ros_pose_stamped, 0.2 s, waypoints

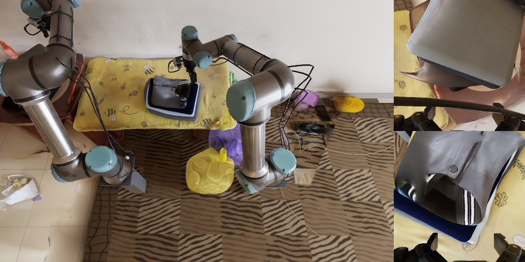R 515 19 203, 1 1 -100, 95 31 1, 88. L 654 763 337, -8 25 -97, 35 91 20, 87. Camera -277 -23 1168, 42 0 -91, 1 -100 0
right_pose: {position: {x: 0.5149, y: 0.0185, z: 0.2032}, orientation: {x: 0.586, y: 0.810, z: 0.005, w: 0.002}}
right_gripper: {position: 0.0876}
left_pose: {position: {x: 0.6536, y: 0.7633, z: 0.3374}, orientation: {x: -0.174, y: -0.976, z: -0.115, w: 0.064}}
left_gripper: {position: 0.0872}

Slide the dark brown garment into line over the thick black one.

right_pose: {position: {x: 0.5150, y: 0.0186, z: 0.2034}, orientation: {x: 0.587, y: 0.810, z: 0.004, w: 0.002}}
right_gripper: {position: 0.0872}
left_pose: {position: {x: 0.6532, y: 0.7648, z: 0.3153}, orientation: {x: -0.176, y: -0.976, z: -0.103, w: 0.078}}
